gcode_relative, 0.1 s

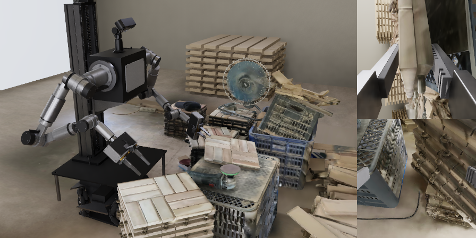R 310 -397 171, 77 1 -64, 1 -100 -1, 92. L 426 270 69, 81 -53 -24, -24 8 -97, 26. Camera 943 -1676 918, -32 88 -34, 94 34 0

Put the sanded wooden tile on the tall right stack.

T2 G91 G1 X0.1 Y0.1 Z2.5 A-0.2 B0.0 C-0.1 S0.0
